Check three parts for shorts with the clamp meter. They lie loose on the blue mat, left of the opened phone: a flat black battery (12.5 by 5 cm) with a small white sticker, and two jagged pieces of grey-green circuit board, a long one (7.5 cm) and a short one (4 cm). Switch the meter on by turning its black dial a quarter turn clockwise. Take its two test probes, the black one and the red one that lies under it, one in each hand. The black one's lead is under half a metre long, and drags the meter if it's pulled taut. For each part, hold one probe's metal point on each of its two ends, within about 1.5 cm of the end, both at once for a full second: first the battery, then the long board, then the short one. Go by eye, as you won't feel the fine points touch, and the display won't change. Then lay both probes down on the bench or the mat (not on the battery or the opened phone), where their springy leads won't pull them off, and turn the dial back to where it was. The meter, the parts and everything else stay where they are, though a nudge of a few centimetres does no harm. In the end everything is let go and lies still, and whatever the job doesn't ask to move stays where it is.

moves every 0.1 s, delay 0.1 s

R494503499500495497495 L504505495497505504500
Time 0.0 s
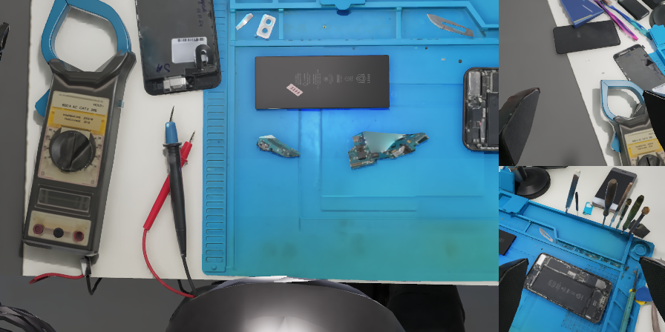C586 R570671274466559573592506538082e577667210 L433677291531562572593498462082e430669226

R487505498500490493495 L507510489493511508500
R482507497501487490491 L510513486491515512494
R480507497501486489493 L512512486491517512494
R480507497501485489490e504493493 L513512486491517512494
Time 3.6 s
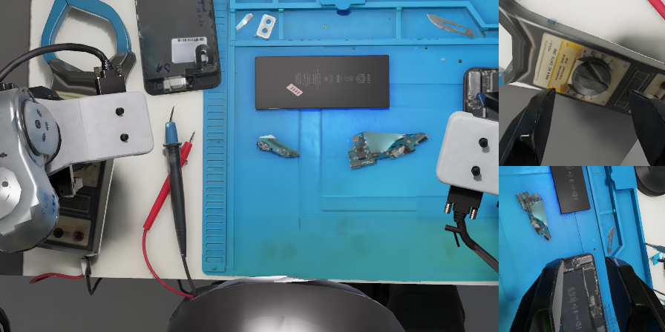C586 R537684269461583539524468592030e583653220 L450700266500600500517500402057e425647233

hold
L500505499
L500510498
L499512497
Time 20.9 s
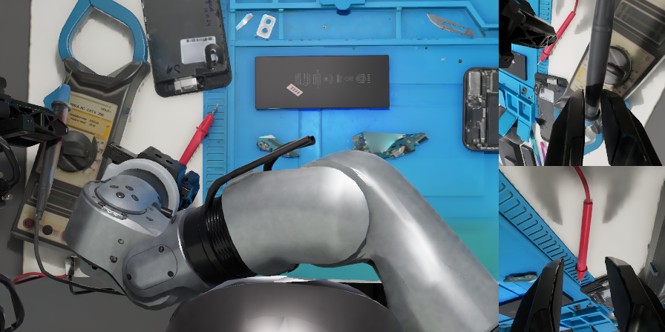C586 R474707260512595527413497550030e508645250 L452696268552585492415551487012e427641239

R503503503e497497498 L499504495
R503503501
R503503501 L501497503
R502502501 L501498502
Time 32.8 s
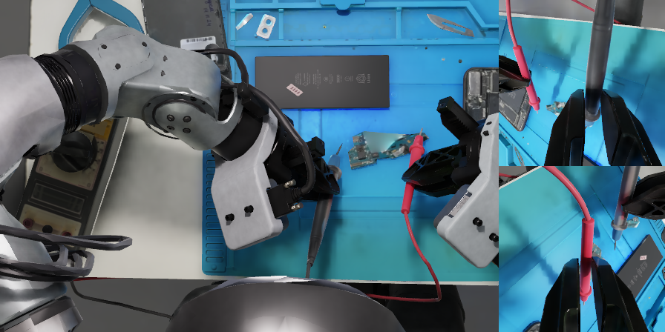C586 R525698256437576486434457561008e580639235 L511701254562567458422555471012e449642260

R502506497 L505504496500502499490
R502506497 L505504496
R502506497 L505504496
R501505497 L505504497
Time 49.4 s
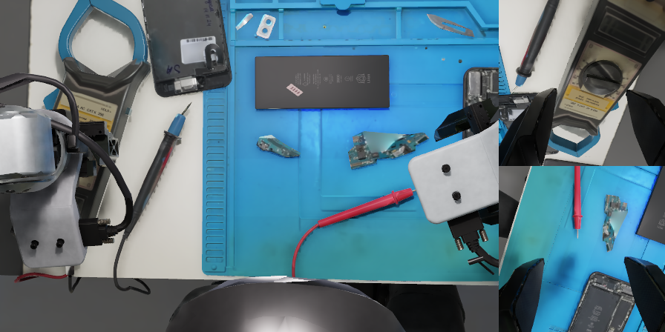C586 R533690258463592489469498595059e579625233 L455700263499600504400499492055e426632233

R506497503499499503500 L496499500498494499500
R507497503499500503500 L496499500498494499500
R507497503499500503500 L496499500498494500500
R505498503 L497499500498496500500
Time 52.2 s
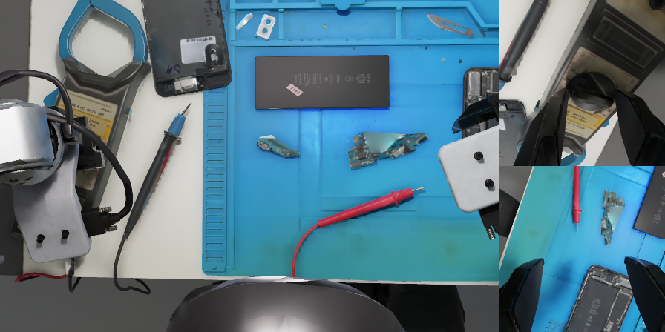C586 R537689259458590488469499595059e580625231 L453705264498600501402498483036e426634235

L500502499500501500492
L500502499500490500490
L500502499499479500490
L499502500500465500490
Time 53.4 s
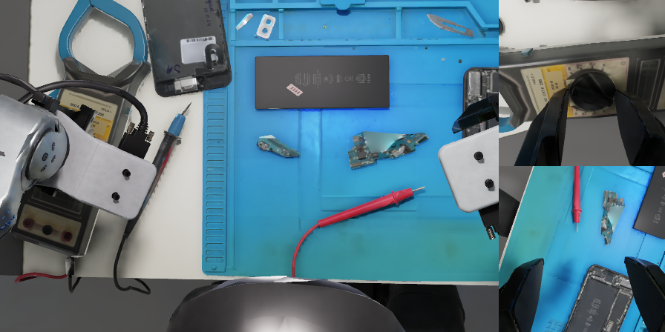C586 R537689259458590488469499595059e580625231 L452705265499600501458500409035e425634233

L498501497499461500490
L498501497499475500490e500507504
L498502497499488500490e499506500
L499501498500497500490
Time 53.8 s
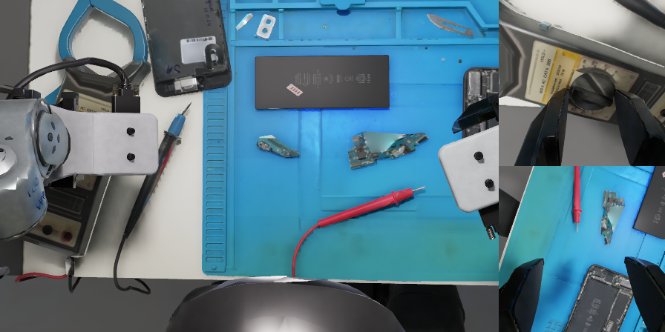C586 R537689259458590488469499595059e580625231 L451705266499600501502501400035e426635236

L500501498
L499502497
L498502498
L499502497
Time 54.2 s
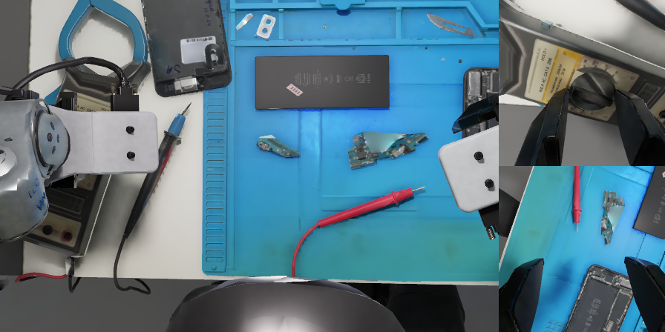C586 R537689259458590488469499595059e580625231 L451705266499600501503501400035e426636236

L499502497
L499502497
L499502497
L499502497
L499502497
L499502497
L499502498499499500518
L499502498499499500518
L499501497498500500513
hold
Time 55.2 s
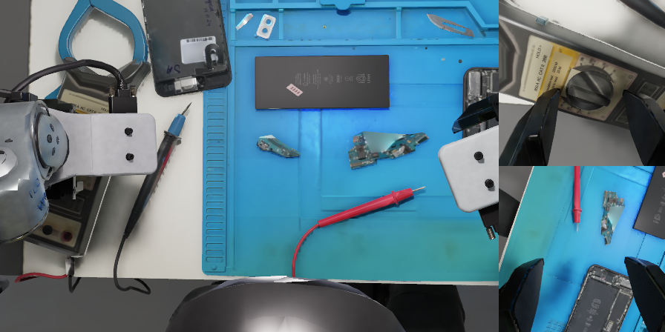C586 R537689259458590488469499595059e580625231 L450706265499600500504500400050e426636236

hold
hold
hold
L500485501500499499500
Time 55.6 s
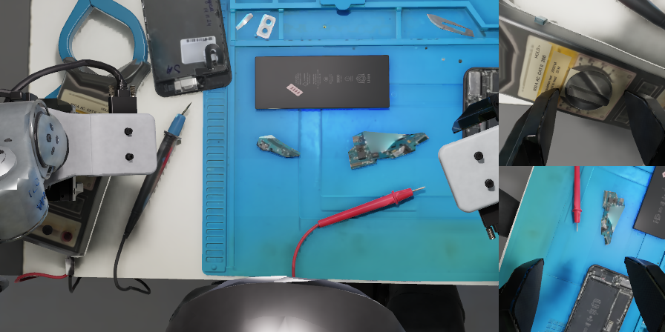C586 R537689259458590488469499595059e580625231 L450706265499600499504499400051e426636235

L499471501501498498500
L496467504502495494510
L495472505501493490510
L494476507501492487514
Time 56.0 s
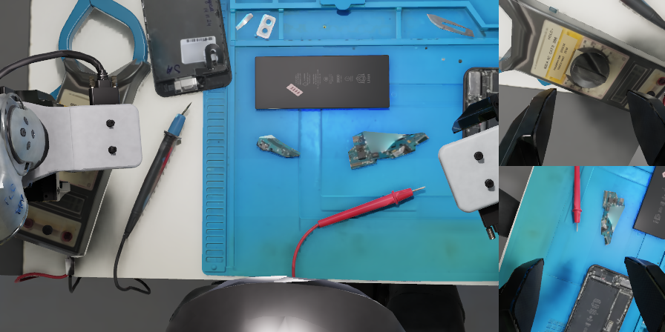C586 R537689259458590488469499595059e580625231 L449698265503600500509500400058e425633231

L494476509501491486510
L497484507501495490506
L500492505501498495500
L502497503
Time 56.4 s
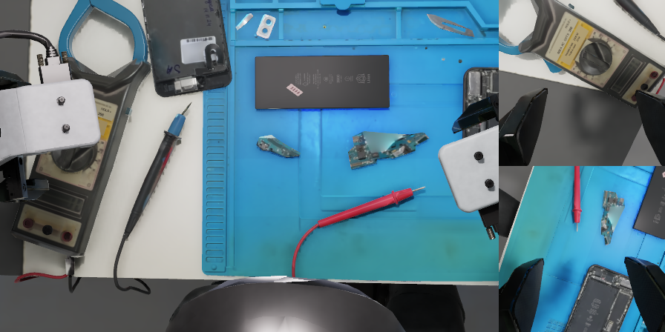C586 R537689259458590488469499595059e580625231 L446692267515599500517498401069e424631225

L501498502
L501498502
L501498502
L500498502
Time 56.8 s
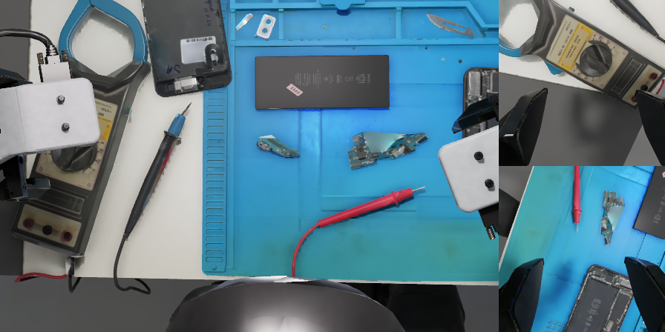C586 R537689259458590488469499595059e580625231 L447691267516599501517498401069e424631225

hold
hold
hold
hold
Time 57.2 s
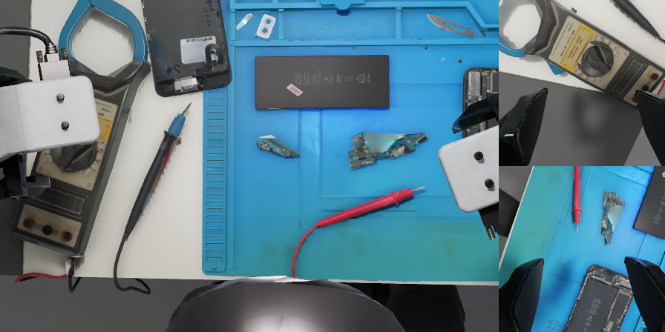C586 R537689259458590488469499595059e580625231 L447691267516599501517499401069e424631225

hold
hold
hold
hold
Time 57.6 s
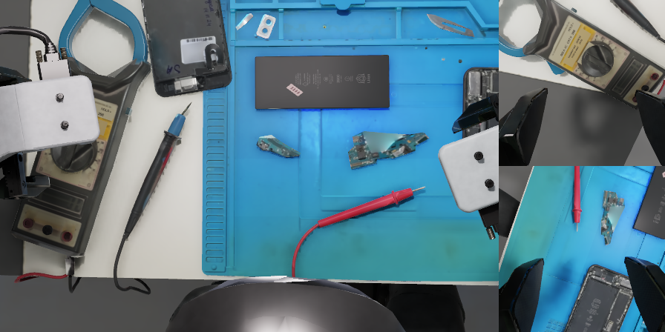C586 R537689259458590488469499595059e580625231 L447691267516599501517498401069e424631225

hold
hold
hold
hold
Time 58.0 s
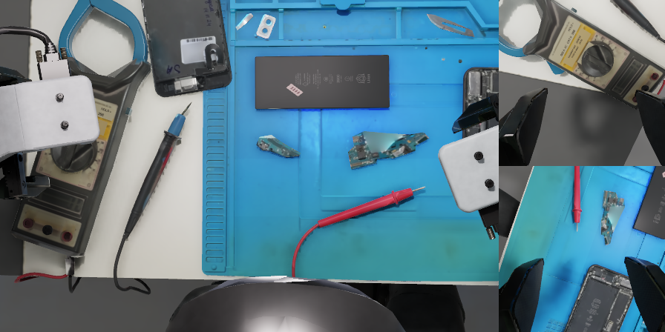C586 R537689259458590488469499595059e580625231 L447691267516599501517498402069e424631225

hold
hold
hold
hold
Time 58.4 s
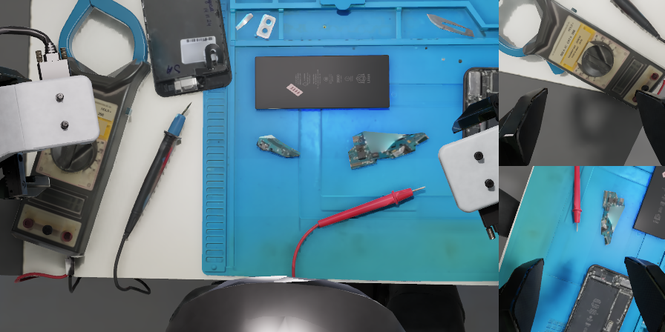C586 R537689259458590488469499595059e580625231 L447691267516599501517498402069e424631225

done
